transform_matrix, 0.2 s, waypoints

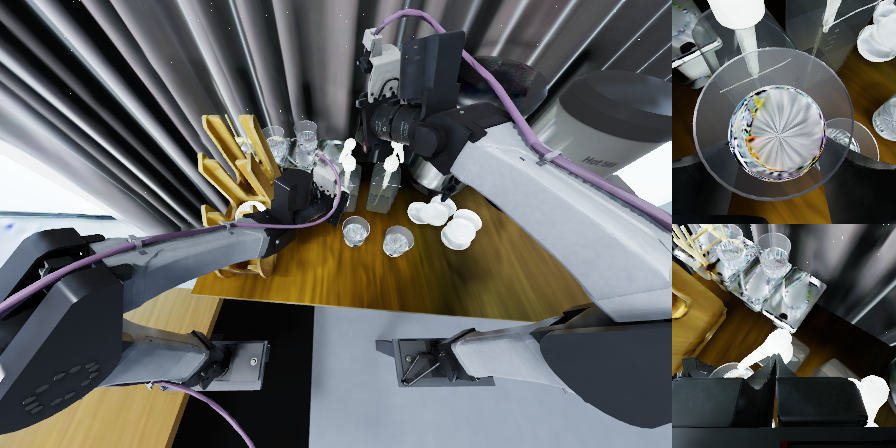R 455 -68 312, 80 45 -39, 50 -87 0, 0. L 392 -15 140, 71 -60 -37, -65 -76 1, 70. Camera 54 -10 586, 51 -1 -86, -1 -100 0
right matrix: 0.340 0.496 0.799 0.455 0.197 -0.869 0.455 -0.068 0.920 0.003 -0.393 0.312; gripper: 0.000
left matrix: 0.289 -0.646 0.706 0.392 -0.231 -0.763 -0.603 -0.015 0.929 0.011 -0.370 0.140; gripper: 0.070

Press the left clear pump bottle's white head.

right matrix: 0.338 0.498 0.798 0.479 0.198 -0.867 0.457 -0.056 0.920 0.003 -0.392 0.302
left matrix: 0.279 -0.642 0.714 0.404 -0.232 -0.766 -0.599 -0.021 0.932 0.002 -0.363 0.140; gripper: 0.052
